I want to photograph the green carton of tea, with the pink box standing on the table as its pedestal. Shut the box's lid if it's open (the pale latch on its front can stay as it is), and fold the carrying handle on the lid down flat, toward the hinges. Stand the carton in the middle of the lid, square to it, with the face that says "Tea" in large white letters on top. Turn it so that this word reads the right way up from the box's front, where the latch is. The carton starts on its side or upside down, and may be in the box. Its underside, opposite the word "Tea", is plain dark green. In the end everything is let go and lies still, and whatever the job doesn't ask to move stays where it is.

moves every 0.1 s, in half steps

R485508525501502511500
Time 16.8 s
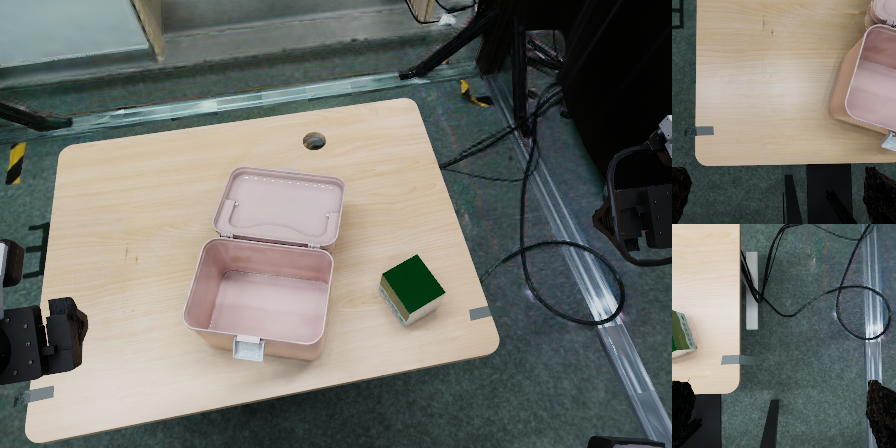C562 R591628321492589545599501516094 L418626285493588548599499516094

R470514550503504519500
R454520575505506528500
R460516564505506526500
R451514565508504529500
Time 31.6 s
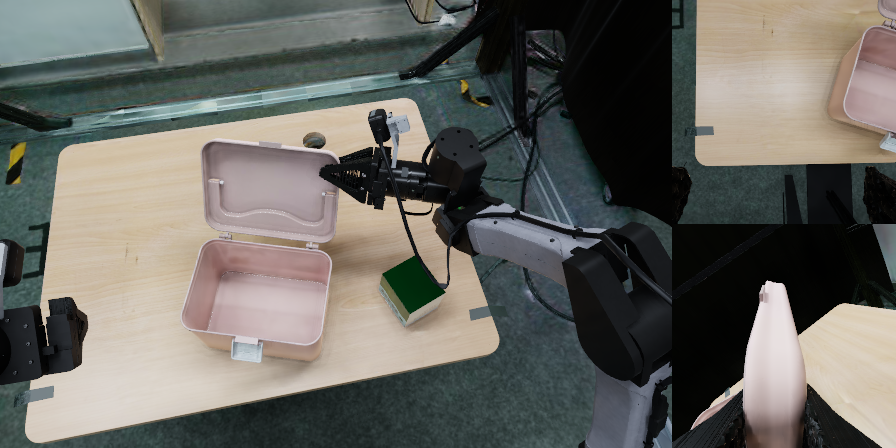C562 R494647351401502516514552584024 L418626285493588548599499516094

R493470436563500488500
R495478434561500488500
R496484432561500488500
R496490432560500487500
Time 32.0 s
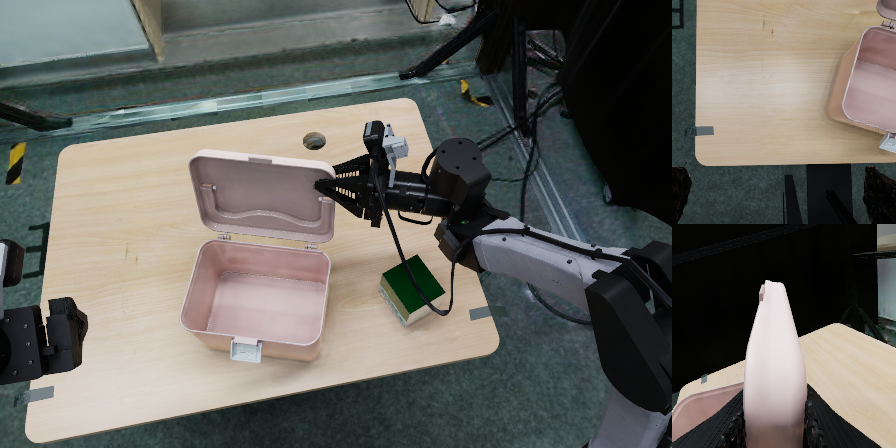C562 R493642343401502516516523596024 L418626285493588548599499516094

R496496432560500487500
R496502431560500487500
R496508431560502485500
R496514431560502485500
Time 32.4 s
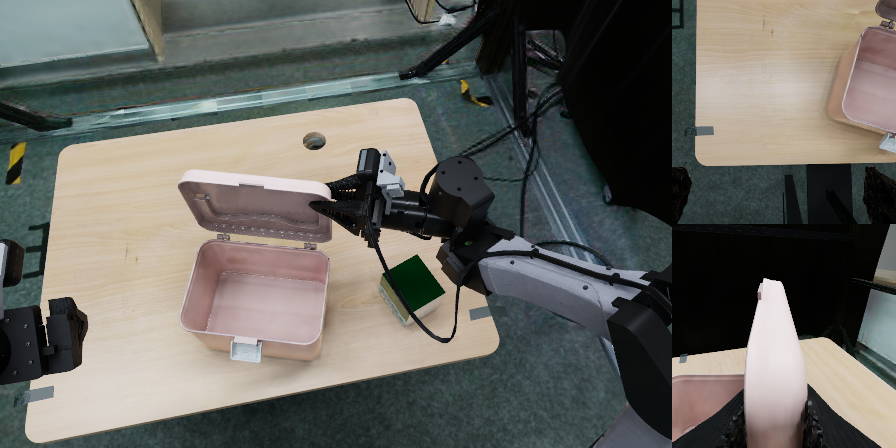C562 R491640334402502517517494598024 L418626285493588548599499516094

R498518431560500485500
R498524433558500487500
R500530434556500486500
R499534435556500486500
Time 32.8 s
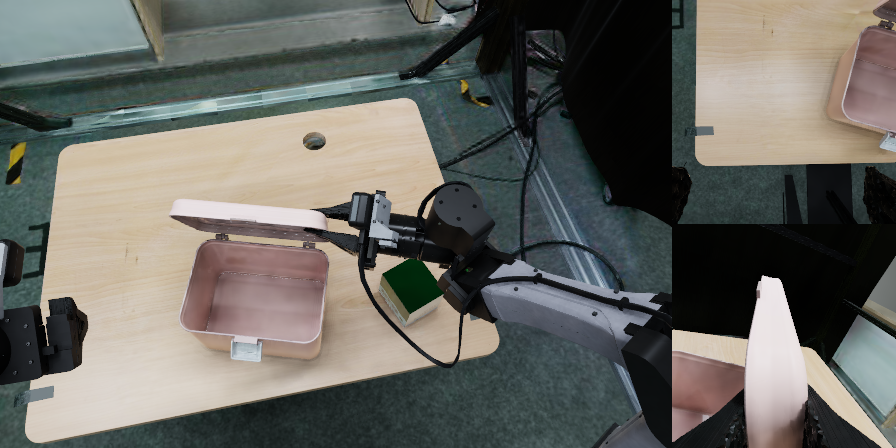C562 R490641325402501518516464592024 L418626285493588548599499516094

R501540438556502486500
R500544440556502486500
R501548442554502484500
R502554447554502484500
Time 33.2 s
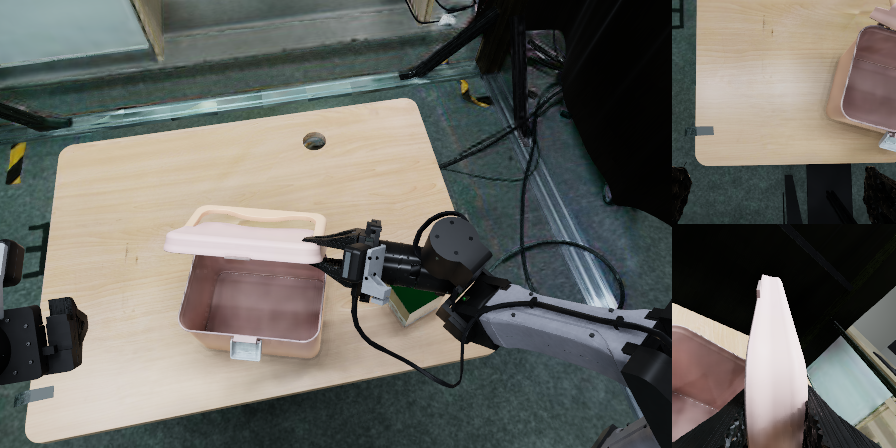C562 R488644317402500518514440579024 L418626285493588548599499516094

R503558451552504483500
R506562456552504483500
R507566460552504483500
R507568467550504485500
